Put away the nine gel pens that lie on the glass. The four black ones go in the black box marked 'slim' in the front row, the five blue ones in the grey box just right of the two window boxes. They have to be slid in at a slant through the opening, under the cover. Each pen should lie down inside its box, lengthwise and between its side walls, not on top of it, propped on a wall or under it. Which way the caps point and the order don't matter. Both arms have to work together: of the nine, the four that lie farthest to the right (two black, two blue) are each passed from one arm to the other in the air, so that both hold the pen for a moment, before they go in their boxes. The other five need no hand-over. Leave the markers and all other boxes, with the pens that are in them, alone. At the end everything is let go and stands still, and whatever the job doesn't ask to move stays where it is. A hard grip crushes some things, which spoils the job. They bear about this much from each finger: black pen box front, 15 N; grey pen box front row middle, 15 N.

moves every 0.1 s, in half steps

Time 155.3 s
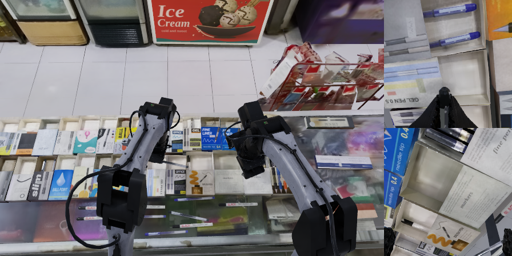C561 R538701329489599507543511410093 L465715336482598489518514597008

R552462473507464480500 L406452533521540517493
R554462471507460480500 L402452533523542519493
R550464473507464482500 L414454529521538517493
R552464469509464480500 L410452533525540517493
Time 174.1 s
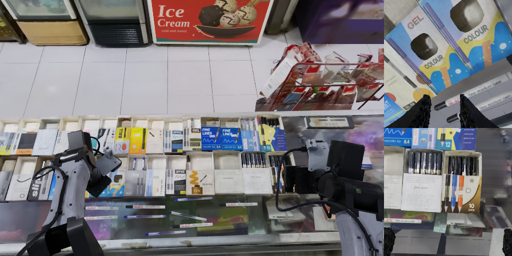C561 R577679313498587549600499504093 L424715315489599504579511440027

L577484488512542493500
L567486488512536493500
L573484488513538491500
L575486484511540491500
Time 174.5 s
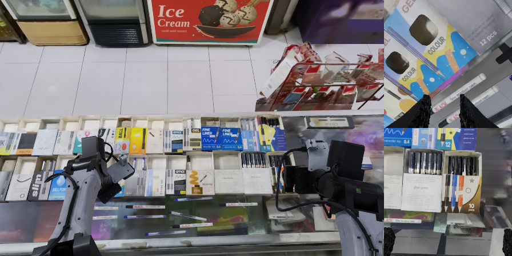C561 R577679313498587549600499504093 L434714311491599507567511427027

L569488488509536490500
L575488486509538490500
L579490480509540490500
L571490482509536490500
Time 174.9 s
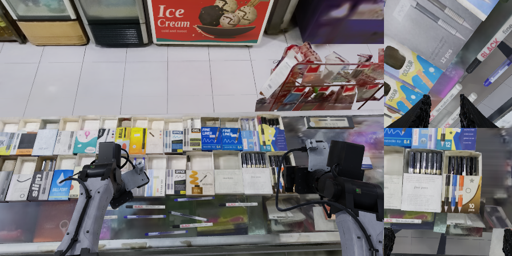C561 R577679313498587549600499504093 L445714308494599509552510415027

L573488480509538488500
L577490478507538488500
L569492478507534488500
L575492476505536488500
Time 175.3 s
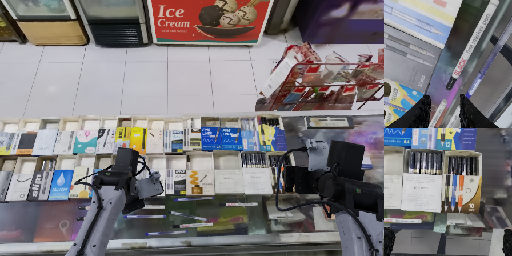C561 R577679313498587549600499504093 L455714305498599510537511408027

L580492472505538488500
L569492476503534488500
L574496470503536488500
L576498468501538488500
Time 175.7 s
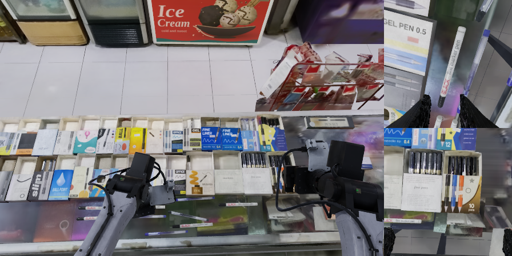C561 R577679313498587549600499504093 L466714301501599510520510403027

L568498470501534490500
L555514477501526488500
L537528484503516488500
L533538488503514488500
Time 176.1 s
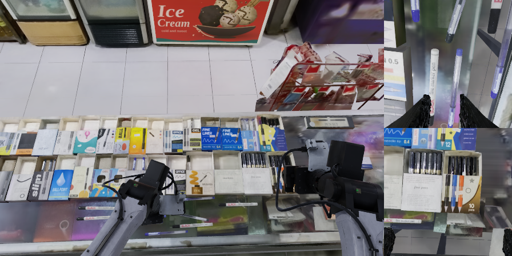C561 R577679313498587549600499504093 L472718296502600507508507401027

L534532498505514488500
L532520508507512488500
L526520507505508488500
L520520505505506490500
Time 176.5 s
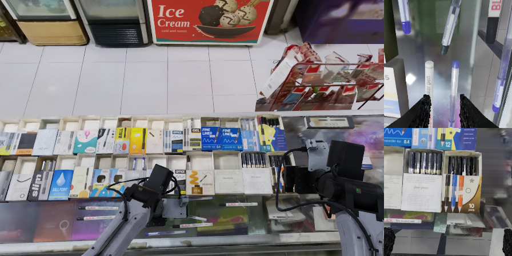C561 R577679313498587549600499504093 L474722296503600508505508400027

L518520503503506490500
L516520503503506490500
L516520503503506490500
L516520503503506490500
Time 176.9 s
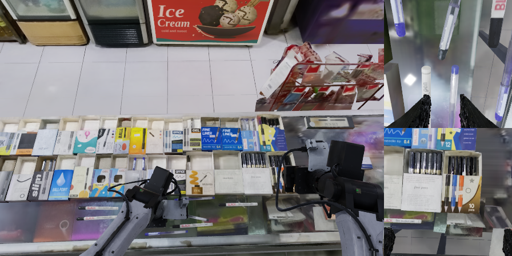C561 R577679313498587549600499504093 L474725296504600509505508400027

L516516503503504490500
L516510505503504490500
L516504503503504490500
L516502501501504490500
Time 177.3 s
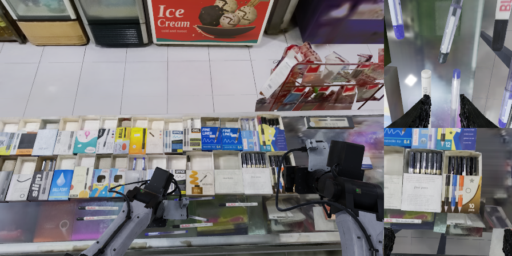C561 R577679313498587549600499504093 L474726297504599509505509401027

L514502499500504492500
L514502499500504492500
L514502499500504492500
L514502499500504492500
L514502499500504492500
L514502499500504492500
L512502499500504492500
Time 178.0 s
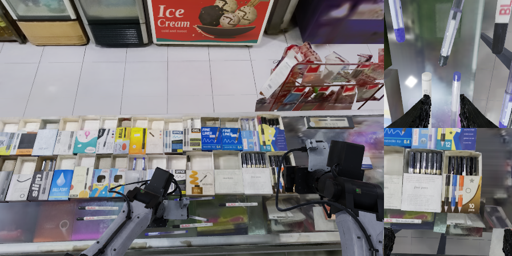C561 R577679313498587549600499504093 L475727297505599510504509401027

L510502499500504494500
L506500500
L504498500
hold
